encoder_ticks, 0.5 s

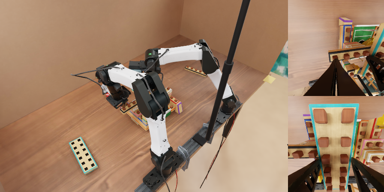R joints 46 125 115 -78 4 48, 307 54 142, 7 -2 -100, -3 -100 2, 71. L joints -3 103 86 -72 12 -1, 331 202 155, 0 -23 -97, -2 -97 23, 1. Camera -251 601 912, 52 -48 -70, -68 -73 0
2575,3473,3358,1162,2092,2589,71,2016,3216,3021,1223,2190,2039,1

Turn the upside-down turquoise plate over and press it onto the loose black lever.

2581,3482,3486,1048,2088,2595,70,2129,3214,3120,1188,2214,2160,1
